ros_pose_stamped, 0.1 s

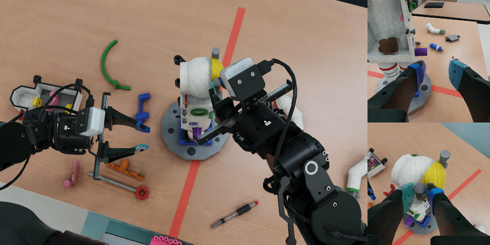R 321 -18 325, 60 65 -47, 75 -67 2, 13. L 236 93 192, 23 -96 -13, -97 -24 0, 25. Camera 60 -38 912, 30 9 -95, 28 -96 0
right_pose: {position: {x: 0.3205, y: -0.0177, z: 0.3252}, orientation: {x: -0.779, y: -0.355, z: -0.475, w: 0.202}}
right_gripper: {position: 0.0125}
left_pose: {position: {x: 0.2364, y: 0.0932, z: 0.1916}, orientation: {x: 0.589, y: -0.465, z: 0.520, w: 0.407}}
left_gripper: {position: 0.0254}

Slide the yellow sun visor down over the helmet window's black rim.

right_pose: {position: {x: 0.3204, y: -0.0177, z: 0.3252}, orientation: {x: -0.779, y: -0.356, z: -0.475, w: 0.202}}
right_gripper: {position: 0.0000}
left_pose: {position: {x: 0.2362, y: 0.0930, z: 0.1916}, orientation: {x: 0.590, y: -0.465, z: 0.520, w: 0.407}}
left_gripper: {position: 0.0262}
